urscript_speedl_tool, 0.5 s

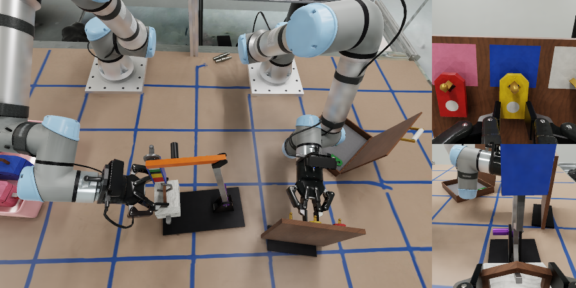R -102 655 220, 90 43 10, 11 0 -99, 71. L 305 667 149, -11 14 -98, -99 0 11, 29. Camera 838, 5 86 50, 100 -6 0

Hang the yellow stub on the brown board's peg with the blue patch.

speedl(in_tool([0.000, 0.000, -0.002, 0.00, 0.00, -0.01]), a=5) # right
rq_move(0) # right
speedl(in_tool([-0.001, 0.000, 0.001, 0.00, 0.00, 0.00]), a=5) # left
rq_move(254) # left
